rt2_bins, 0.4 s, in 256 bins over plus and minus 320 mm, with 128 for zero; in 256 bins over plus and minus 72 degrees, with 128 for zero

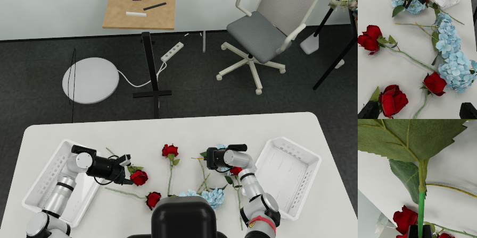R 484 -176 94, 31 51 -80, -94 4 -34, 0. L 378 207 247, -2 -74 -68, -95 -21 25, 89. Camera 44 -10 1417, 46 -2 -89, -4 -100 0

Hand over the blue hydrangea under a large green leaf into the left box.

0 128 128 130 128 128 128 255 128 128 128 128 128 128 0
